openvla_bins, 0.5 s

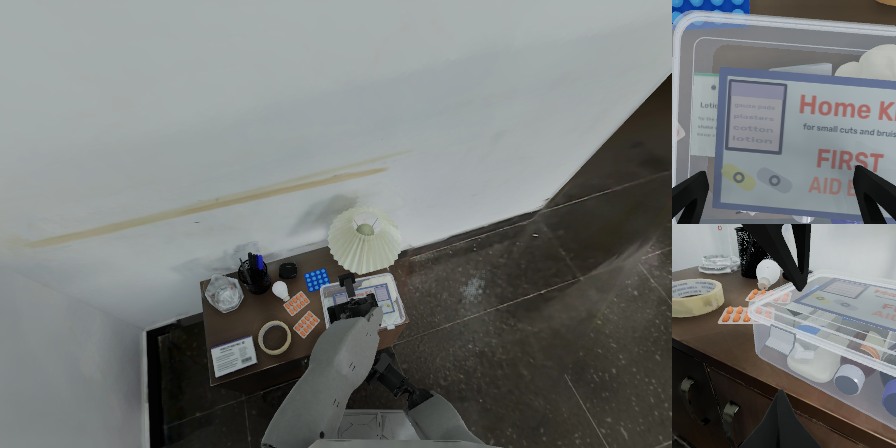R 64 357 944, -73 -49 48, 67 -64 37, 0. L 43 250 953, -10 20 97, 96 -24 15, 89. Base. Camera 1020, -1 -51 -86

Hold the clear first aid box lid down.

120 126 133 132 123 128 0 128 129 129 128 128 127 252 128 128 128
